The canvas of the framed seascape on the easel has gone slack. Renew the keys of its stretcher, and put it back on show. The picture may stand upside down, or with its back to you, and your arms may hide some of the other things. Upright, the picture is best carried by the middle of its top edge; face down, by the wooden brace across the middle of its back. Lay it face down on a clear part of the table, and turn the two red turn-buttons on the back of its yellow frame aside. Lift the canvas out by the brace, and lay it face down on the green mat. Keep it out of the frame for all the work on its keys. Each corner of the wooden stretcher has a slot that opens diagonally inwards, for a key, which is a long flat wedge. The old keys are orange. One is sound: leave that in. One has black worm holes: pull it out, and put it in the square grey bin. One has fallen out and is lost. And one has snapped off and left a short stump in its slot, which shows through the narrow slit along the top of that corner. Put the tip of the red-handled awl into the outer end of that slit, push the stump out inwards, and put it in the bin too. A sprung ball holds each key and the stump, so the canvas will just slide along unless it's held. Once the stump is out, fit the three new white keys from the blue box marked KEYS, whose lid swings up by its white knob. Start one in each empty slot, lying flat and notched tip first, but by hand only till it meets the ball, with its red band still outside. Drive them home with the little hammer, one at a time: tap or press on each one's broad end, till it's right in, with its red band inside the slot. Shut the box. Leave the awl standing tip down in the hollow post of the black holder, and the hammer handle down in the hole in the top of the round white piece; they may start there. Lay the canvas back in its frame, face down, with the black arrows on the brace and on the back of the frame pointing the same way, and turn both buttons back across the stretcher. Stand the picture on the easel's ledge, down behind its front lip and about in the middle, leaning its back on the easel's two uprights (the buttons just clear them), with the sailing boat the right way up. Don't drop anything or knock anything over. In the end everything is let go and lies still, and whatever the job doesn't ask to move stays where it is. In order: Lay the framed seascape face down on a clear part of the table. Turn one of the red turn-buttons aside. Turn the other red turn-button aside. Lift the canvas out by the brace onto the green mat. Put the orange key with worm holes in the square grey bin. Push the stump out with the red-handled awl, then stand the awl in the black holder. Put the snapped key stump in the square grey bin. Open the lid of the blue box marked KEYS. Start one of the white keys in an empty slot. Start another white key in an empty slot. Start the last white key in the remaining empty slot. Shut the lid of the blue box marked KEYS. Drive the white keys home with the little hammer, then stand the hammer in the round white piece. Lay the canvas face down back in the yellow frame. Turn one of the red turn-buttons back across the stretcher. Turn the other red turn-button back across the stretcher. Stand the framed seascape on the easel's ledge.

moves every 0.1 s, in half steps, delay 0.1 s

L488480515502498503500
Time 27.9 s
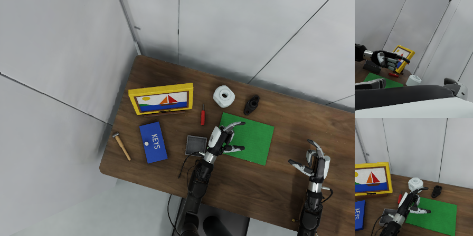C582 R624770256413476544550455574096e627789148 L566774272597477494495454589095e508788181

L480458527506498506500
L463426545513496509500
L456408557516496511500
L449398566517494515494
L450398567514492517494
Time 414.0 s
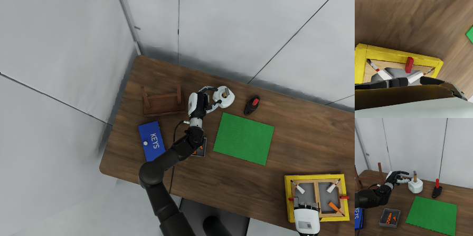C582 R625784204508592539461467586020e644773100 L541775316595502532468493595036e475738233

R549484502495464489505
R554480506492466484505
R549484506488466481505
R545488507488464481506
R545492507490464480505
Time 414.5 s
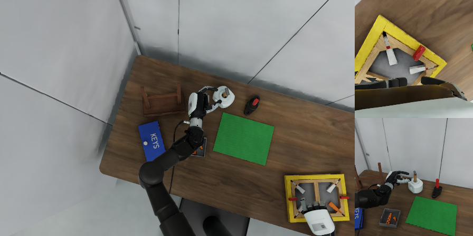C582 R633781203501594534435475572024e671754104 L541775316595502532468493595036e475738233

R544500505491464482505
R541504505493464485505
R541508505494464487505
R542510506492464488505
R542514506494466490505e540436555
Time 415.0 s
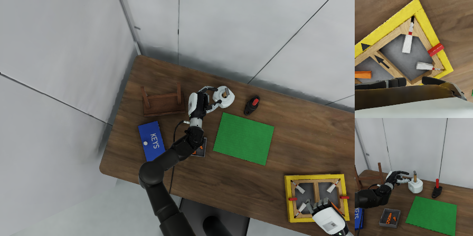C582 R640782203500596528413486548027e685737112 L541775316595502532468493595036e475738233

R543514508495466489505e536442560
R544520505494464487505
R540520507494464487500
R529510512497480492500
R523508514498484494500e513480542
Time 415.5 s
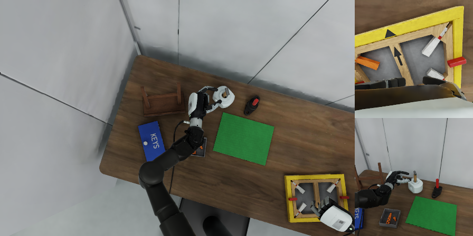C582 R648786203499597523402494520029e691728124 L541775316595502532468493595036e475738233

R516512506497480495500e512476545
R522516505497480492500
R523508509498486494500
R515508509500488496500
R513512506498486494500
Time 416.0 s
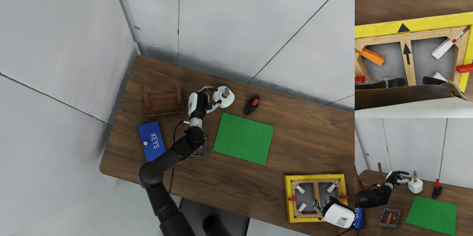C582 R651789204498598520400496506029e693726132 L541775316595502532468493595036e475738233

R512514504497486495500e505488537
R510510505498486497500
R509504506500492496500
R505500508
R502500503
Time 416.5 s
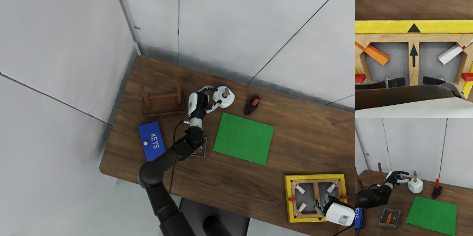C582 R653791204498598518400499497029e694725138 L541775316595502532468493595036e475738233

hold
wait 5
R502514503
R502526506
R499524503
R497520502501498502500e501496521
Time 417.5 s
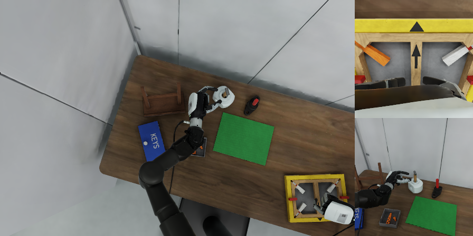C582 R653794205500598518400500497029e693726139 L541775316595502532468493595037e475738233

R498518504e502490522
R499518503
R500512507
R497510507
R498514504e501492521
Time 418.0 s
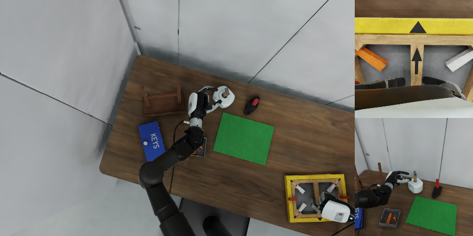C582 R653798205500598518400501496029e693726142 L541775316595502532468493595037e475738233

R498510504501500502486e502488522
R499508506500500500486
R499502506500500500476
R500500504500500500483
R502500503500502500488
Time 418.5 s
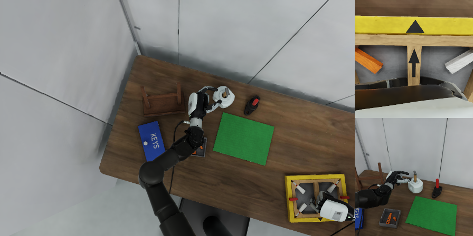C582 R653800205499598518400500495017e693725145 L541775316595502532468493595037e475738233

R502500503500502500488
R500498504501502502488
hold
hold
hold
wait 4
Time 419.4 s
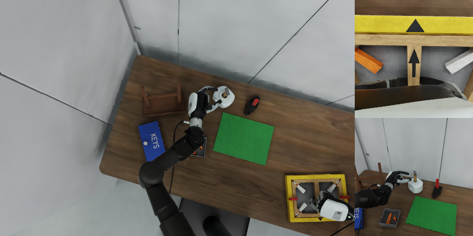C582 R653800206499598518400500496017e693725145 L541775316595502532468493595037e474737233

hold
R502476499 L501478490503504505500
R504452500 L503456482506506510500
R499436503500500500490 L503420472511512517500
R496428512500502500490e508440502 L503394465514516522500
R480440525493506504490e504450521 L505394466517518523500
R471452533490506506490 L503402472517516520500
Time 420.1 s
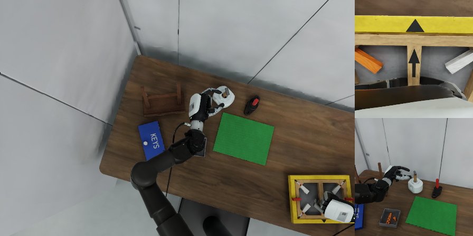C582 R653791206498599515400498499017e694718145 L542761309596512524478484596037e469728233

R467462538488506508490 L504418473516516518500
R459460543486510511490 L508420471517516520500
R453460549483514514490e494472558 L508422469518518521500
R459464543486510511490 L511434472514516517500
R458464546486508511490 L512436474515518519500e491430496
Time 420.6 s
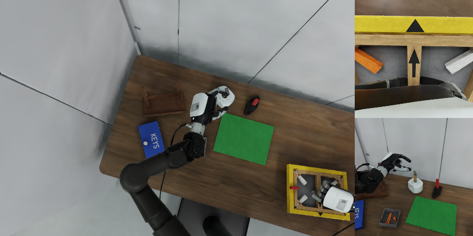C582 R645784215490600501401490513017e694713153 L544743302596525513495469595037e463714232

R451462550483514514490 L512436471518520521500e492422495
R461470539488510508490 L510444479515516516500
R458472539488510510490 L510444479517516515500
R450470544482514516490e482476557 L513446473517520520500
R460476538488510510490e481474552 L509458477512516516500e497448492
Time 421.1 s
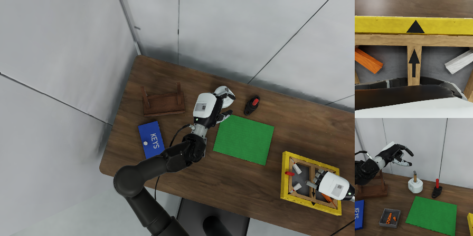C582 R636778225478597488406482529017e691709165 L547732296592539503514459590037e461701231

R457476540488510508490 L510458479515516516505e502446492
R449474542483516514490 L514456474520520520505
R456476535489510512490 L513460480516516514500
R452476536489510512490e477484546 L511462481516514514500
R447476543484518515490e473484551 L513466475517518520500e504454491
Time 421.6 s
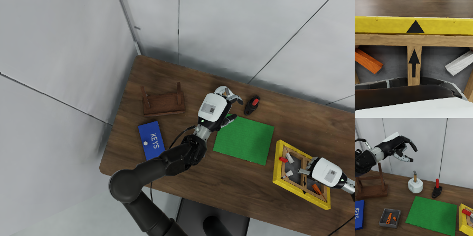C582 R626774234466591478413478544017e687706175 L550723291586551497533451581037e461691229

R458480534489512509490 L510474479514514515500e506456491
R449480532489510512490 L513470480517516515500
R443482537483518518490 L515470476520520520500
R455484529490512511490 L513476480513514513500
R449482528490510514490 L510478479516514514500
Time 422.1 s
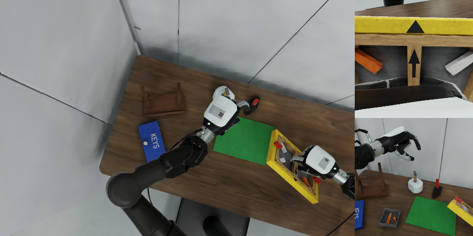C582 R617771243452583472424477561017e683705184 L553718286576565493551447568037e461684228

R439480534484518520490 L512482474520520520500
R452482528491512513490 L509486480513514513500e507468493
R447484525490510514490 L511486481514514515505e510468494
R437482531484518520490 L513488475520518520505
R452484526493512514490 L513488480516514514500
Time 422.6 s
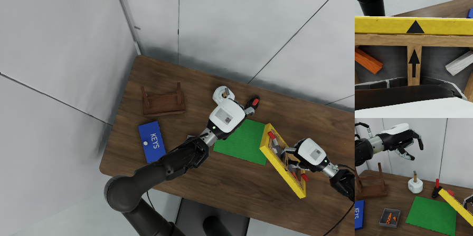C582 R606770250438573470438478575017e678707191 L555715281565576494566447553038e462679226

R445486521491510515490 L512492478516514514500
R436486527485518521490 L512502474520516520500
R425486531483522522490 L516506466523520525500
R418484528483522525490 L518508462523520525500
R415484523484520527490 L517516463523520525505
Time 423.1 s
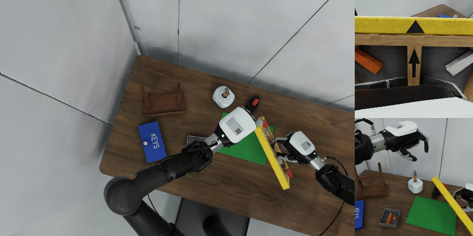C582 R595769258424559474457483589017e672712198 L558715275551586500581451533038e463675225

R417486522485520529490 L512520464524520527505
R416486518485522529490 L510530463524518527500e518476503
R420486516487520527490 L508532464523514525500e519478504
R442484506493510519490 L507522474514510517500
R450484503495508518490e467500523 L505522475512508516500
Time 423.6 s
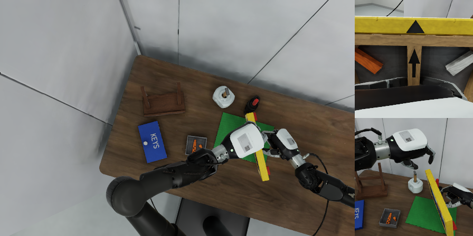C582 R578769263410540483478491597017e663720205 L560720267533594513593465512039e466671225

R455484507495512518490e468492525 L500528478514506517500
R457484506497510514490 L501530476511508517500
R456482502497506514490 L502526477509506513500
R465482501499504513490 L502520485509504511500
R473484503499504510490e477486517 L500520486505504508500
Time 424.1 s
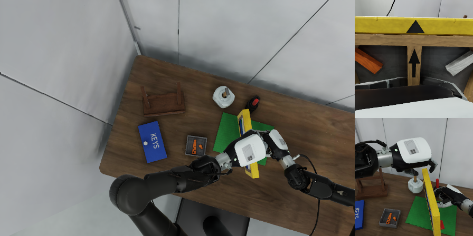C582 R570769264405529490489496599017e656722209 L560725262523595522597476505039e468671227

R476486503499504510490e476478518 L500520488504502507500
R476482503501502509490 L498520489503500505500e469578515
R475480502501502509490 L495520492499498503500
R478482502501504509490 L495524492498498504500
R483482504503504508490e483486511 L496518493e490540506
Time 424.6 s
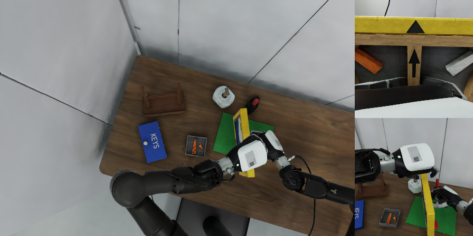C582 R566769264403523493493499600017e652721212 L561729260517595526598482501039e465681229

R488484503502500506490e489484509 L498510497e492528503
R491484501 L497508499
R492482503 L497506499
R494484502
R494484502
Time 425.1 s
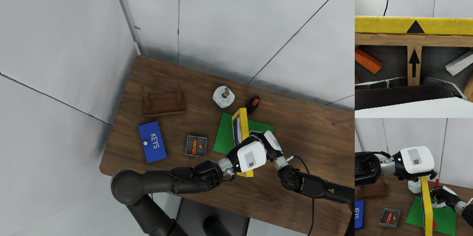C582 R565769264403522494494501600017e651720213 L561730259517595526598482501039e464685230

R494484502
R495484503
R495484503
R497488502
R496488500
R496488500
R497490502
R497490502
R497490502
R497490502
R497490502
R497492502
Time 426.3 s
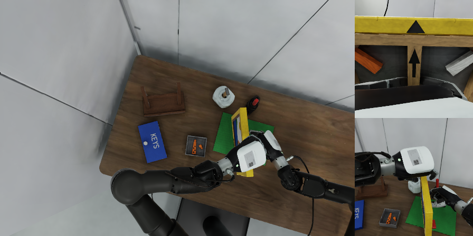C582 R564768264402520494494500600017e650719213 L560730259516595526598483502039e464685230

R498496501
hold
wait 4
L502516506
L502532511
L508546512498500497500e501560516
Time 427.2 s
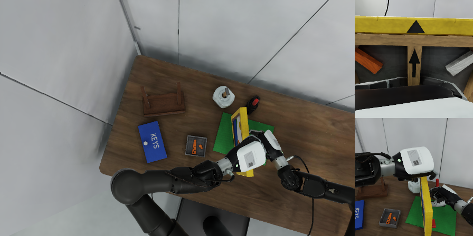C582 R564767265402520494494499600017e650719213 L560731260516595527599483501039e464687230

L508550512e501568516
L504542507493498497500
L502538503494498499500
L506528506
L506528506e499548506
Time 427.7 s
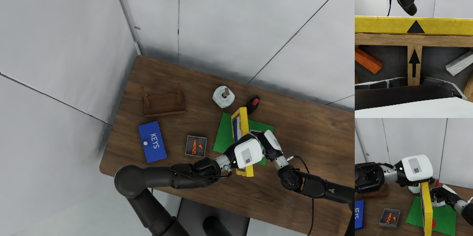C582 R564767265402520494494499600017e650719213 L561740262518595526598481502040e463696232

L505520504e497548502
L503520501
L504520500
L506520501
L507516503e500542500
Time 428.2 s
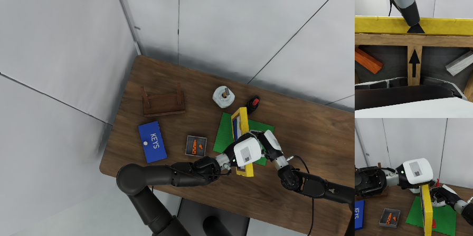C582 R564767265402520494494499600017e650719213 L561743263518595526598481503040e463704233

L505510504497500499483e496546498
L503510505496500498483
L502508503497500499466
L504506502499500498475
L503504501500500500480
